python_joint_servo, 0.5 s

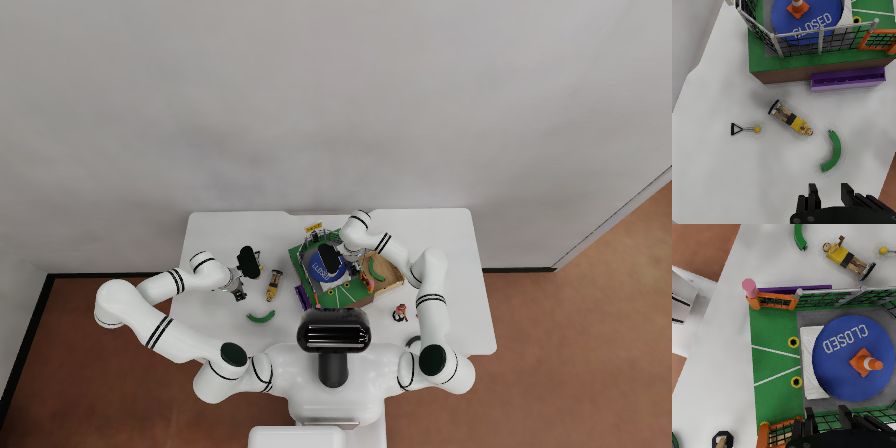R joints 78 102 -113 -63 -117 -98 124, 370 -45 211, 3 5 -100, 91 40 5, 30. L joints -54 -30 150 119 86 54 -165, 285 303 253, 18 0 -98, -92 -36 -16, 29. Camera -129 -25 1441, 48 2 -88, -1 -100 -2
right.servo_j([1.355, 1.778, -1.980, -1.096, -2.034, -1.712, 2.168])
right.gripper.move(0.030)
left.servo_j([-0.934, -0.525, 2.611, 2.078, 1.508, 0.948, -2.872])
left.gripper.move(0.029)

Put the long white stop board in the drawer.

right.servo_j([1.424, 1.906, -2.024, -0.958, -2.076, -1.646, 2.185])
left.servo_j([-0.934, -0.523, 2.611, 2.078, 1.506, 0.946, -2.872])
left.gripper.move(0.030)
